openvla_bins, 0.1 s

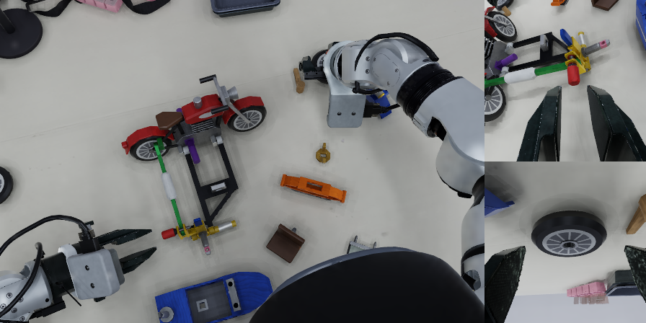R 141 -151 750, -4 -17 98, -100 5 -3, 77. L -127 106 623, 79 -24 57, 25 97 6, 20. Camera 684, 0 -34 -94

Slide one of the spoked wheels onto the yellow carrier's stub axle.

128 127 131 128 128 128 245 128 128 128 128 128 128 64
